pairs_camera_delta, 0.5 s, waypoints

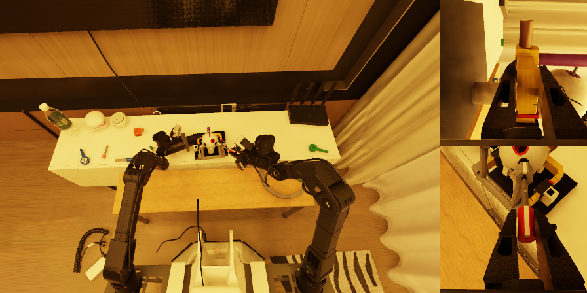R 55 22 896, -67 -22 71, 61 -71 36, 15. L -95 -43 1034, 92 -35 17, 0 -45 -89, 18. Camera 982, 0 -45 -89

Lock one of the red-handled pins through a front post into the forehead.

R: position x=-6 y=-3 z=+4 rotation rx=+0.0 ry=-0.1 rz=-0.1 grip=-15 | L: position x=+0 y=+0 z=+0 grip=-18
